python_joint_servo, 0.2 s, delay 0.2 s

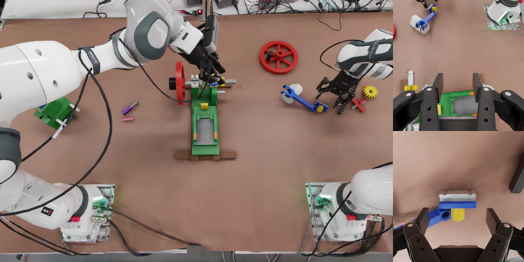R joints -10 17 3 -133 12 130 19, 425 -538 48, -32 22 -92, -56 -83 -1, 78. L joints -23 7 -22 -109 -46 128 72, 379 -37 362, -21 -63 -75, -98 11 18, 43. Camera -47 30 1042, 33 2 -94, -1 -100 -3
right.servo_j([-0.174, 0.300, 0.056, -2.316, 0.212, 2.268, 0.328])
right.gripper.move(0.078)
left.servo_j([-0.405, 0.116, -0.390, -1.908, -0.795, 2.242, 1.257])
left.gripper.move(0.043)

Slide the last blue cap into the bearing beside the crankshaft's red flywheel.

right.servo_j([-0.169, 0.316, 0.059, -2.295, 0.202, 2.264, 0.326])
left.servo_j([-0.414, 0.167, -0.396, -1.856, -0.792, 2.243, 1.257])
